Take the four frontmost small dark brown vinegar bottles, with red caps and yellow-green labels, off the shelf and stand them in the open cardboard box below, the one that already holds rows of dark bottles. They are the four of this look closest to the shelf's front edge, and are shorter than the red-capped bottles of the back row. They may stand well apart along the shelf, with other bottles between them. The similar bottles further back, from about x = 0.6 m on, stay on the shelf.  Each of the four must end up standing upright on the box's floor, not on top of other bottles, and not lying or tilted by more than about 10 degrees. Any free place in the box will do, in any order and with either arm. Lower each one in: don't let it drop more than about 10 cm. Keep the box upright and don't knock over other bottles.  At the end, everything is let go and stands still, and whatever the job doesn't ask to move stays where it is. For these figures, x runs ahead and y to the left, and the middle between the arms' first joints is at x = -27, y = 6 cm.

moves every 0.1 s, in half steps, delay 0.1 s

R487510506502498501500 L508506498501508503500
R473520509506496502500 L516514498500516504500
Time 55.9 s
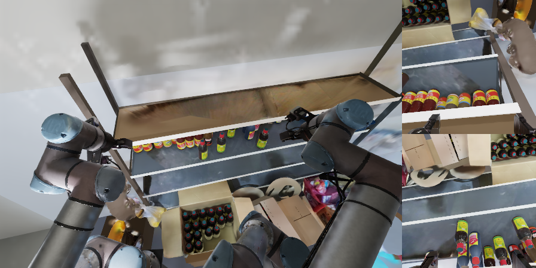C548 R596644370499586550400501497087 L414645364500587550400502497087

R444544521511492502500 L533530493500534504500
R418562531515490503500 L547542490501550503500
R393584541522486502500 L562554488502566501493
R372600548525484502500 L571562486502576501493
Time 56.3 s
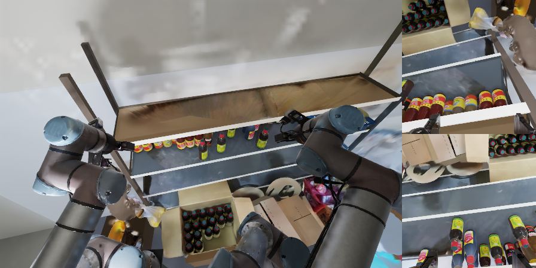C548 R590648372498584553400500495087 L418648363505587549400500509087

R359610552528482504500 L576568485502582501489
R349616553528480504500 L578570481503584499489
R347618554530480505500 L580572483503586499492
R344620554530480505500 L581574481501586498493
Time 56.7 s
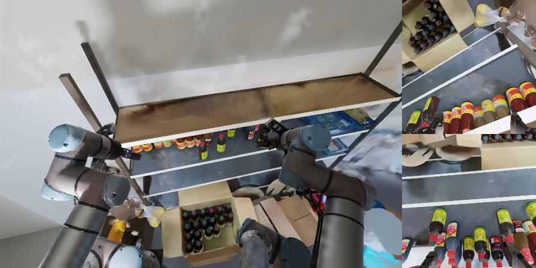C548 R574661378493578562401500488087 L427655361520587546409500541079

R342622553529480507500 L581574481501586498493
R342622553529480507500 L581574481501588498494
R342622550529480507500 L581574481501588498492
R342622550529480507500 L581574481501588498493
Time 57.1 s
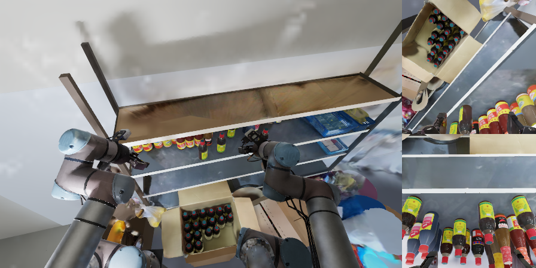C548 R556675386485570570402500480087 L436664359535586536429500570072

R343622549530478509500 L581574481501588498492
R343620549530478509500 L580574480501586498493
R343620549530478509500 L580574480501588498493
R343620549528480511500 L580574480499588497494
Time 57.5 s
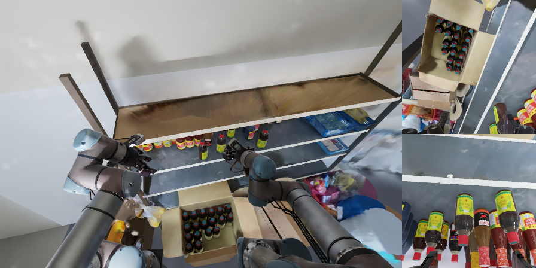C548 R537689393477560577404500471087 L446673357546586521459500591065

R349616546527480510500 L578572479499584497494
R359612542524482511500 L575570479498582499495
R382592536521484509500 L564560482498570499495
R402576530517488506500 L552550486500558500500
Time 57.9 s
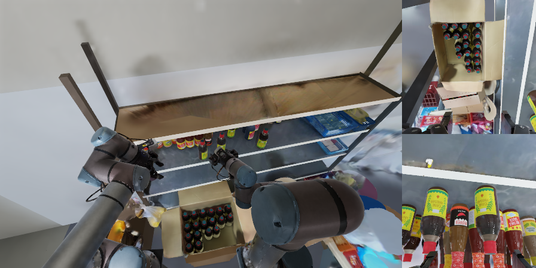C548 R520703399468550581407500463087 L455682355551586503493500600060

R433552519511492505500 L537532491501540498500
R459532512508496503500 L522518495501524498500
R477518506 L514510497500514500500
R489508502 L507504500500506500500
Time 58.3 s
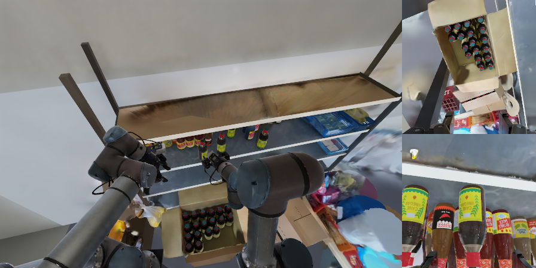C548 R510710402464545582409500460087 L460686353551586494513500599057

R494504501 L504500500
hold
hold
hold
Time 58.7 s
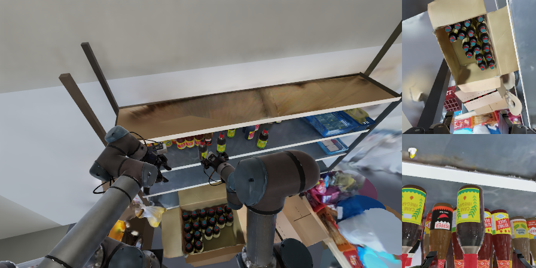C548 R510711402464544582409500459087 L461687353551586493514500599057

hold
R495514511
R492528523497500501500
R484558547494500498500
R478582567492500497500
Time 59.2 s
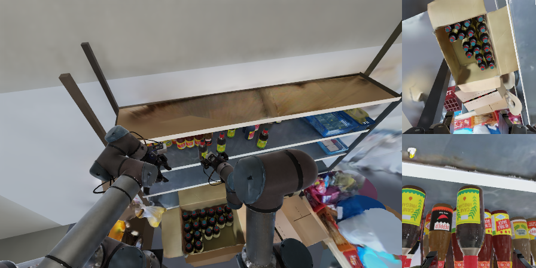C548 R509713403464544582409500459087 L461687353551586493514500599057

R472596584491500496500
R468600594489500495500
R465588592489500495500
R465576587489500495500
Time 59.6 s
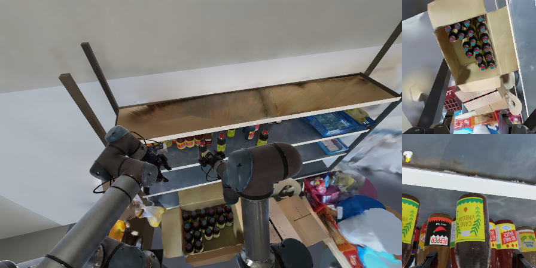C548 R506723412464547580409500459087 L461687353551586493514500599057

R466560578489500495500
R470550573491500496500
R472542565491500496500
R474536559492500497500
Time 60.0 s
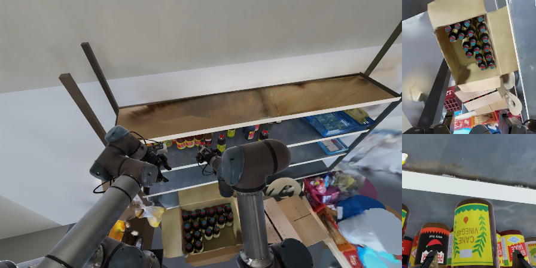C548 R502731422465552578409500459087 L461687353551586493514500599057

R481528545495500497460
R485520531497500498460
R491512518498500499460
R496506509
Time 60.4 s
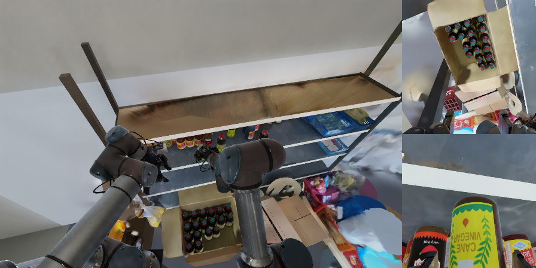C548 R499734428466554577409500459083 L461687353551586493514500599057

R498504503498500499460
R499502502498500499460
R500502500498500499460
R500502500498500499460
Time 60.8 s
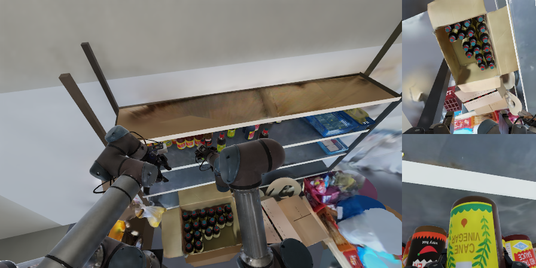C548 R499734429466554577409500459060 L461687353551586493514500599057

R501504498498500499460
hold
R501484498 L506502502499502497500
R502466497 L512504503499504497500
R512450470500498500490 L526508507499508494500
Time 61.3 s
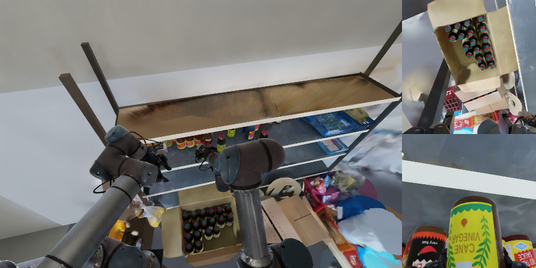C548 R499734429466554577409500460060 L461687353551586492515500599057

R521436445 L536510511499510494500
R516446394502486501490 L550512515500514493500
R511458350500476500490 L561514520498518492500
R493470315500462500490 L575516524498522489500
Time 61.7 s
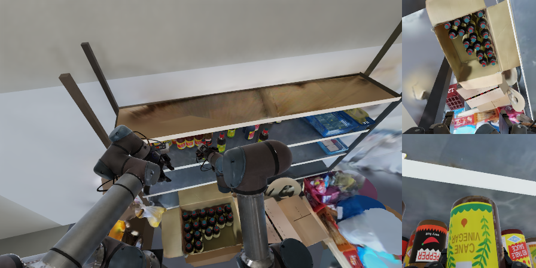C548 R500729423465555576409500458060 L465688354552585490518500598057

R479480292500454500490 L584518528498526489500
R469484282502446501490 L592520531496528488500
R461488275502444501490 L596522531497528486500
R460488282502444501490 L595520530496528488500
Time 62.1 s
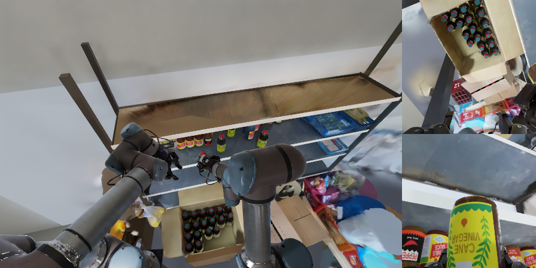C548 R498726399452555568418500442060 L474690357555582484528500596057

R459490286502444501490 L590520530496526488500
R466490319502452501490 L579516525496522488500
R470492350502460501490 L571516522497520491500
R481494400502474501490 L557512518498516492500
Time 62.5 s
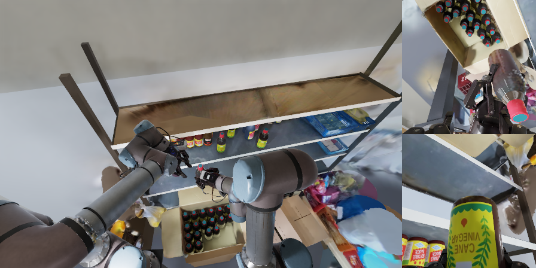C548 R494726374437555556433500425060 L485693361557579476538500592057

R488494438500484500490 L547510516497514493500
R496496466500492500490 L531506511498510496500
R498496484 L519502507499506497500
R498498492 L511502505
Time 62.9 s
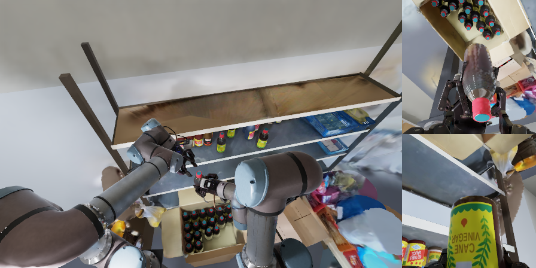C548 R492725365433555550440500420060 L490694363557577472544500590057

R500498496 L506500502
L504500500
hold
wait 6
L508508498
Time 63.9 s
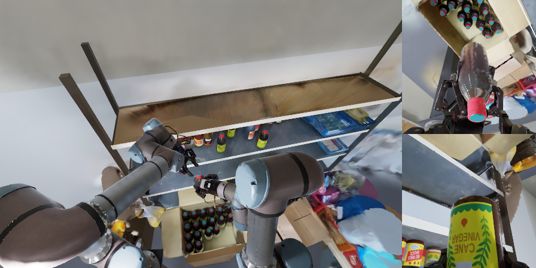C548 R492725364433555550440500420060 L492694363557577471545500590057

L515518495
L524530489
L530542486
L533544486
L534544484
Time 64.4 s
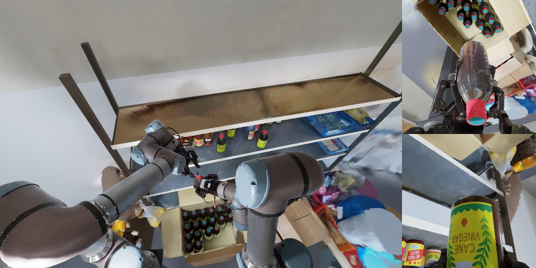C548 R492725364433555550440500420060 L495698362558577472545500590057

L524532489500500500460
L514522493500500500460
L506512494500500500460
L502506497
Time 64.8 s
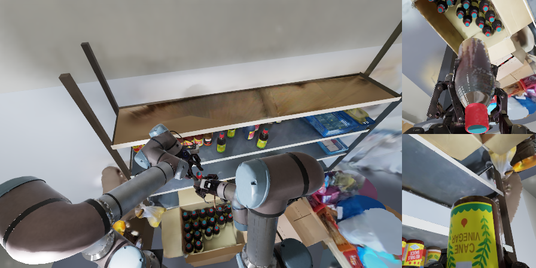C548 R492725364433555550440500420060 L498701361558577471545500590050

L499504497500500500460
L498502499500500500471
L498502499499500502471
R500500500500500500528 L498502499499500502471
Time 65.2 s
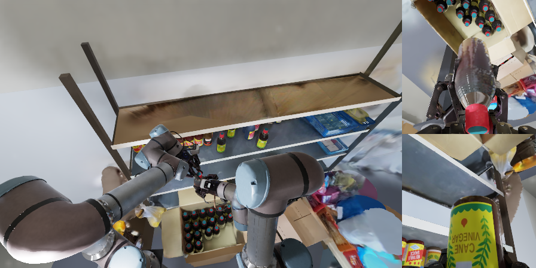C548 R492725364433555550440500420060 L498701361558577472545500590029

R500500500500500500528
R500500500500500500528
R501500498500500500528
R513498491500500500527 L484502511
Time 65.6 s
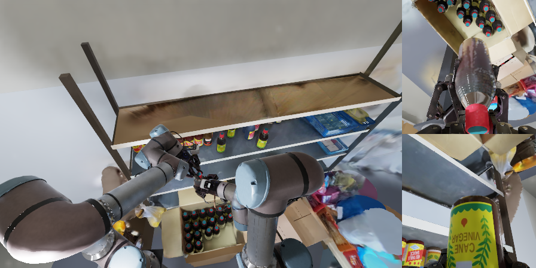C548 R492725364433555550440500420068 L498702360557577471545500590029

R524500482500500500512 L469500523
R540498475 L446510529
R553498470 L429522533
R568492506502508501500 L417562504501504498490
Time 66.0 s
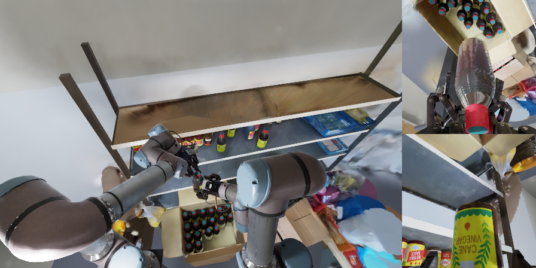C548 R494725362433555550440500420087 L494702362557577471545501589029

R579486544503516502500 L413600473501506498490
R593478588504526505500 L424640441501510498490
R603472621506532506500 L438668419500512500490
R612468643506536506500 L471684408500514500490
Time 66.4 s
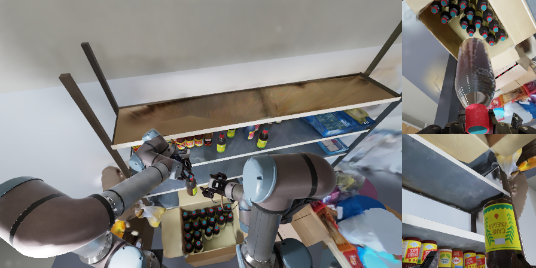C548 R503723366435553554436500423087 L485713360557577470547500588029

R616466656507538507500 L497692401500516500490
R619464662507540507500 L529692400500518500490
R620464665507540507500 L553690399500518500490
R621466666506542506500 L569688400500518500490
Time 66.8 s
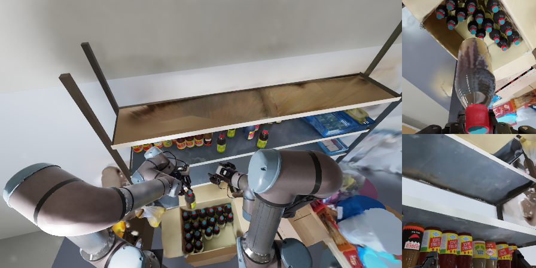C548 R516719384443550565425500434087 L484736350555577466552500585029

R623466667507542504500 L578686400500518500490
R617466658507540504500 L583686401500518500490
R612468651507538504500 L583684401500518500490
R594474624507530504500 L585684400500518500490
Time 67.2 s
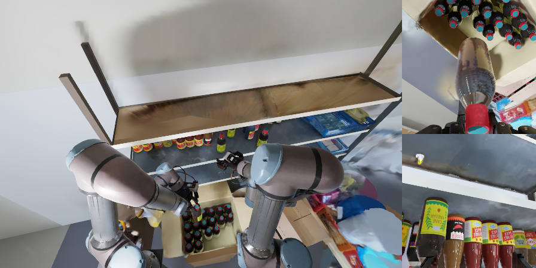C548 R530715404454546576415500448087 L493759338552577462559500581029

R579478603505526503500 L585686400500518500490
R553486570503516502500 L582680403500516500490
R534492543502510501500 L578674408500516500490
R518498524 L566648423500514500490
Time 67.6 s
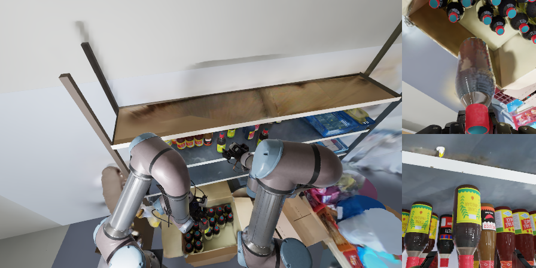C548 R541711418462544582409500458087 L505783325548577458565500576029

R510500511 L556622436500512500490
R506502506 L535584456500508500490
R503502502 L523552472
R502502501 L511528486
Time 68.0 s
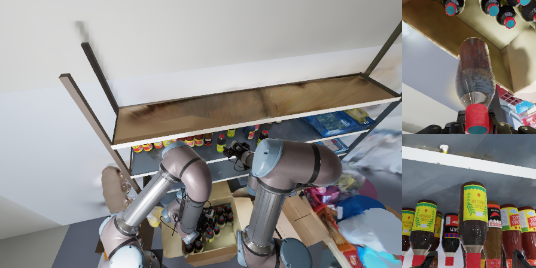C548 R541711419463543582409500459087 L511796319547577456568500573029

R503502499 L506514494
L504506498
hold
hold
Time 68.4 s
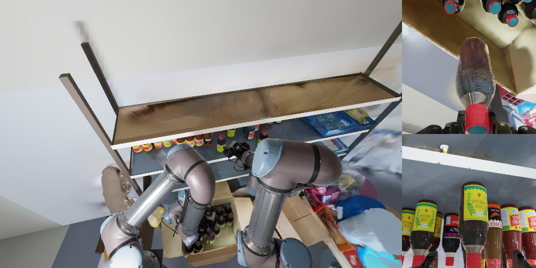C548 R542711419463543582409500459087 L512799317546577456569501573029

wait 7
R496512507 L499520502
R493522515498500499500 L499540502
R485546531497500498500 L498582503
R477566543494500498500 L498620503
R469584559492500497500 L498658503
